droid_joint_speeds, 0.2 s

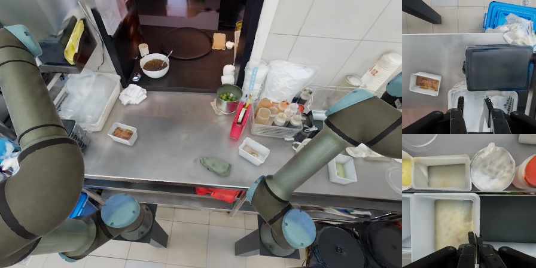R joints 41 -55 65 -106 -94 -47, 578 -804 185, 0 -11 -99, 2 99 -11, 3. L joints 129 -97 87 -88 -97 39, 300 682 405, 17 0 -99, 0 100 0, 30. Camera -141 31 957, 55 3 -84, 9 -100 2

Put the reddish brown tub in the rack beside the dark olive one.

[-0.03, 0.09, -0.09, 0.00, 0.00, -0.03, 0.99, 0.00, 0.00, 0.00, 0.00, 0.00, 0.00, 0.66]
